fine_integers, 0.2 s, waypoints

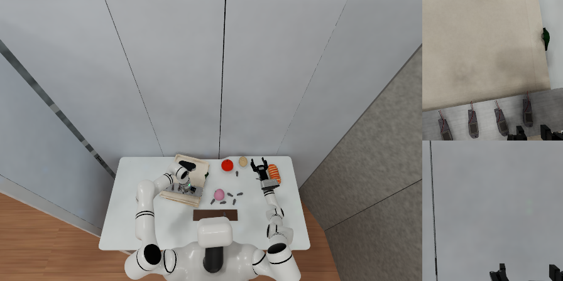R 575 -267 182, 98 20 3, 20 -98 -9, 62. L 416 143 86, 8 -8 -99, -32 -95 5, 28. Camera -83 1 1403, 55 1 -84, 0 -100 -1
57488,-26700,18203,-20475,-1200,-20966,6200,41564,14329,8622,30371,-4894,1345,2773

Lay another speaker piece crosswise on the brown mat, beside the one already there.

57488,-26699,18203,-20475,-1200,-20966,6200,42437,13690,7916,30347,-4876,1293,2786
